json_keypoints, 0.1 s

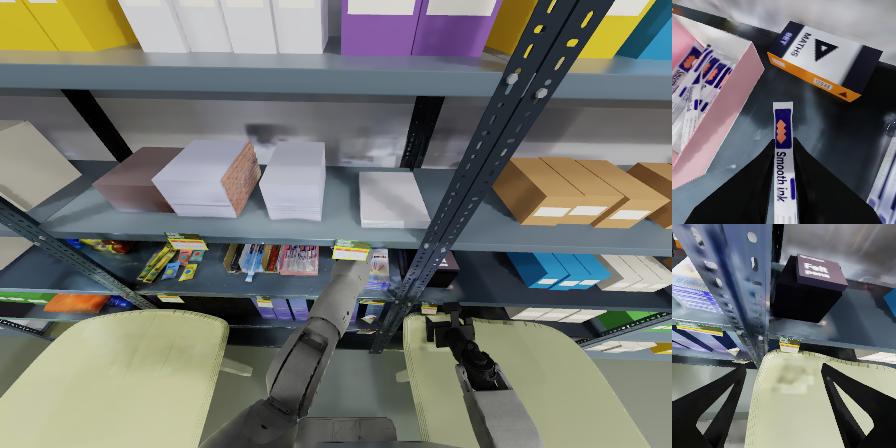R 413 -296 115, 79 -8 -61, 2 -99 16, 89. L 727 39 40, 55 36 -75, 43 -90 -11, 21. Base. Camera 157 60 842, 69 -1 -73, 0 -100 1
{"right": {"points": [318.0, -286.8, 187.7, 411.3, -242.2, 106.0, 413.9, -350.2, 123.1]}, "left": {"points": [660.6, -3.7, 130.2, 735.3, 21.1, 37.5, 717.8, 57.4, 41.9]}, "base": [0.0, 0.0, 0.000]}

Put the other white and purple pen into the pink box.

{"right": {"points": [318.0, -286.8, 187.6, 411.3, -241.9, 105.8, 413.9, -350.5, 123.0]}, "left": {"points": [664.1, 3.8, 166.1, 738.9, 30.9, 74.5, 723.4, 62.6, 78.1]}}
